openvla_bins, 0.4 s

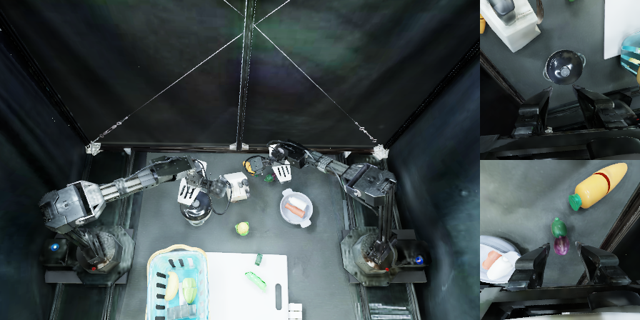R 149 54 1300, -4 45 89, -22 -88 43, 54. L -161 112 1124, -4 45 89, -29 85 -44, 40. Camera 1210, 4 -45 -89

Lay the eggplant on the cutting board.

128 128 128 128 128 128 237 128 128 128 128 128 128 180
